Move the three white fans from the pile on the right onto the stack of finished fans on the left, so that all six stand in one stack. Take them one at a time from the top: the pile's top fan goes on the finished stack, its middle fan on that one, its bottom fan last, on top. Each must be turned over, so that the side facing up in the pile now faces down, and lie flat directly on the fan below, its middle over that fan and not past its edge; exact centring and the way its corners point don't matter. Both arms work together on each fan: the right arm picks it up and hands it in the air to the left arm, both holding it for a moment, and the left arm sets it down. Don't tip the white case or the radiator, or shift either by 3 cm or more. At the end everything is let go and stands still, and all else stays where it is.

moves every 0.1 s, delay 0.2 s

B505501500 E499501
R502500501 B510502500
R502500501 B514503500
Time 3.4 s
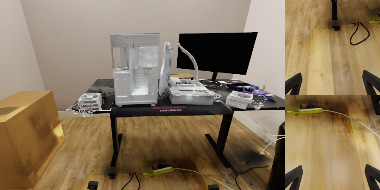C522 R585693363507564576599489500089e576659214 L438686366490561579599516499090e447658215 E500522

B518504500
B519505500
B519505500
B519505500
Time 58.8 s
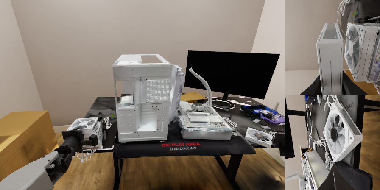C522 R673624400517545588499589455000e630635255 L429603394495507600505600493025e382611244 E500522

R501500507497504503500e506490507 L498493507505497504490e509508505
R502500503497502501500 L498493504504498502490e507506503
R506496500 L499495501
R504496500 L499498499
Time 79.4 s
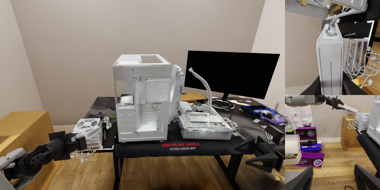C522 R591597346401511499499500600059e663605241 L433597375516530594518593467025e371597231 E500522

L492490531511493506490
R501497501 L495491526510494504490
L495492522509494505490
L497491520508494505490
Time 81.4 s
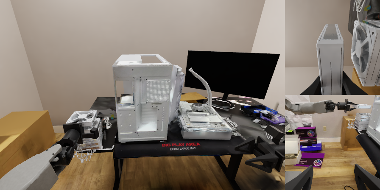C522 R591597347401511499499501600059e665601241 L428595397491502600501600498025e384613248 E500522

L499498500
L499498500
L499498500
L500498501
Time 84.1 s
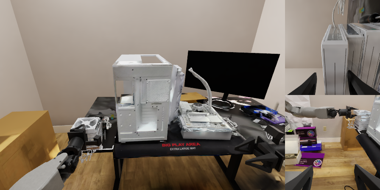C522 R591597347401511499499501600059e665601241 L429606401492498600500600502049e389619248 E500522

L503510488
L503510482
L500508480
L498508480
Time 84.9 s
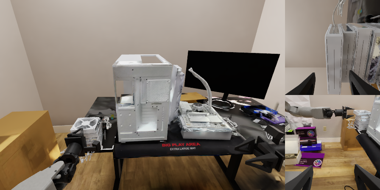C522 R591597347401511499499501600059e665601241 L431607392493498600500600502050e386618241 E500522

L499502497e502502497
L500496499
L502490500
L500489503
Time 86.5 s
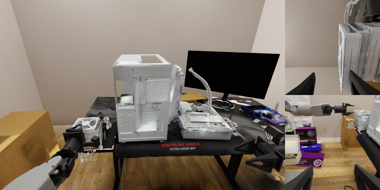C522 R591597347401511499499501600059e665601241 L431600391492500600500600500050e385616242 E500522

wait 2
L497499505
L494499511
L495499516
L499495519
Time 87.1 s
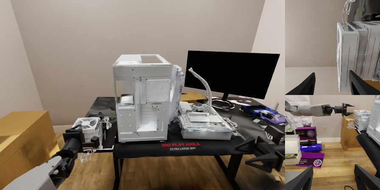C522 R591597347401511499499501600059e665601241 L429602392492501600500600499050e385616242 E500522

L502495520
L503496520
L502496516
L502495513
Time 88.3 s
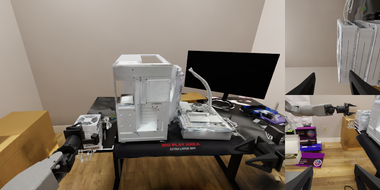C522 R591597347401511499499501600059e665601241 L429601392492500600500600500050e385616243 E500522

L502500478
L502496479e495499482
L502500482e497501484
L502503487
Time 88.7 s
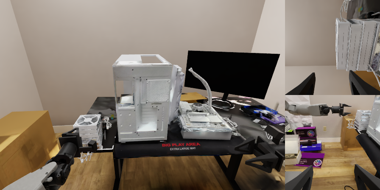C522 R591597347401511499499501600059e665601241 L429601385492501600500600500050e382614236 E500522

L503503489
L501499491
L500497492
L501497492e501503492
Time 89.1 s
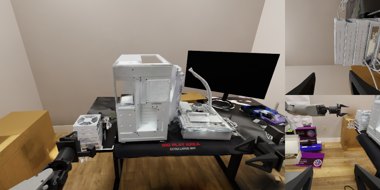C522 R591597347401511499499501600059e665601241 L430602379492501600500600499050e381614231 E500522

L501498492e502505491
L503500492
L504502494
L503501497
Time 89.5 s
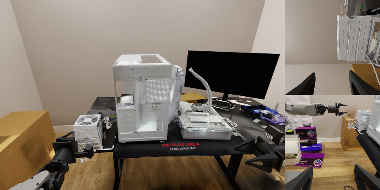C522 R591597347401511499499501600059e665601241 L429601377491500600500600500050e380614229 E500522

L502499499
L501497500
L501497500
L501497500
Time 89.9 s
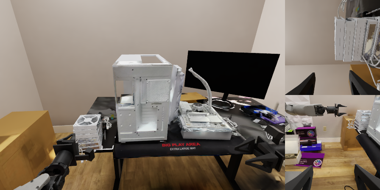C522 R591597347401511499499501600059e665601241 L430602375492501600500600499050e380615228 E500522

L501498500
L501498500
L500498500
L500498500
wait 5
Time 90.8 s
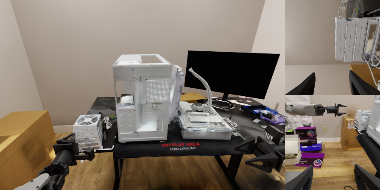C522 R591597347401511499499501600059e665601241 L430602375492501600500600499050e380615228 E500522

hold
hold
hold
hold
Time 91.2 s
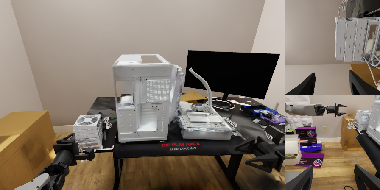C522 R591597347401511499499501600059e665601241 L430602375492501600500600499050e380615228 E500522

hold
hold
hold
hold
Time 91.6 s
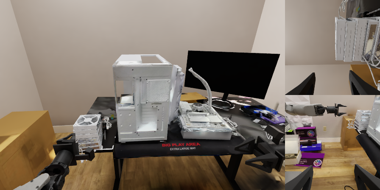C522 R591597347401511499499501600059e665601241 L430602375492501600500600499050e380615228 E500522

done
